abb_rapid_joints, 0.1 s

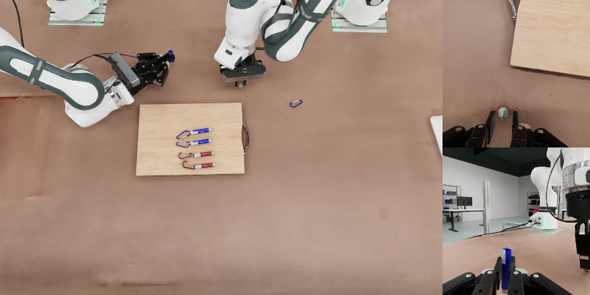R joints -38 65 53 -129 32 121 -144, 256 -145 88, -63 77 0, 77 63 -1, 13. L joints -30 25 -25 -129 30 152 -88, 307 83 27, 10 2 -99, 13 -99 0, 25. Camera 872 23 1030, -32 0 -95, -1 100 0
T_ROB_R: MoveAbsJ [-37.7,65.2,52.7,-129.3,31.8,121.5,-143.8], vmax, fine, tool0;
T_ROB_R: g_MoveTo 12.7;
T_ROB_L: MoveAbsJ [-29.9,25.1,-24.6,-129.3,30.2,151.6,-88.2], vmax, fine, tool0;
T_ROB_L: g_MoveTo 25.4;

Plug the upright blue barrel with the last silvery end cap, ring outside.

T_ROB_R: g_MoveTo 0.2;
T_ROB_L: MoveAbsJ [-30.0,24.9,-24.4,-129.4,30.4,151.6,-88.3], vmax, fine, tool0;
T_ROB_L: g_MoveTo 25.2;
